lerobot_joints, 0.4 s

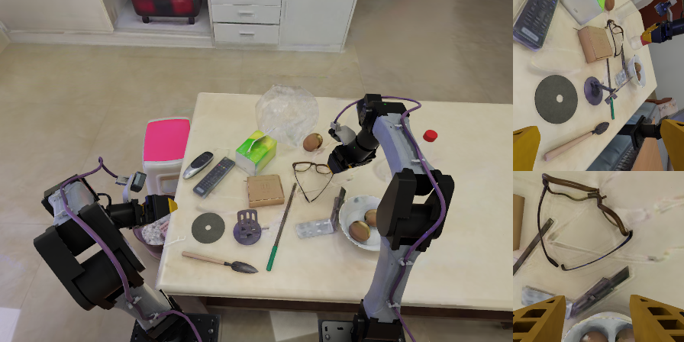R joints -1 121 112 -75 -13 -27, 431 -198 123, 9 22 -97, 46 -87 -15, 49. L joints 44 95 63 -86 59 58, 249 273 156, 42 -78 -45, -19 -57 80, 92. Camera -88 39 827, 57 1 -82, 4 -100 1
{"right_j1.pos": -0.7, "right_j2.pos": 121.4, "right_j3.pos": 111.7, "right_j4.pos": -74.9, "right_j5.pos": -12.6, "right_j6.pos": -27.2, "right_grip.pos": 52, "left_j1.pos": 44.2, "left_j2.pos": 95.2, "left_j3.pos": 63.0, "left_j4.pos": -85.6, "left_j5.pos": 59.2, "left_j6.pos": 57.6, "left_grip.pos": 99}

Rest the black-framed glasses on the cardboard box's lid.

{"right_j1.pos": 0.9, "right_j2.pos": 132.2, "right_j3.pos": 127.9, "right_j4.pos": -74.7, "right_j5.pos": -18.1, "right_j6.pos": -49.2, "right_grip.pos": 51, "left_j1.pos": 44.2, "left_j2.pos": 95.2, "left_j3.pos": 63.0, "left_j4.pos": -85.6, "left_j5.pos": 59.2, "left_j6.pos": 57.6, "left_grip.pos": 100}
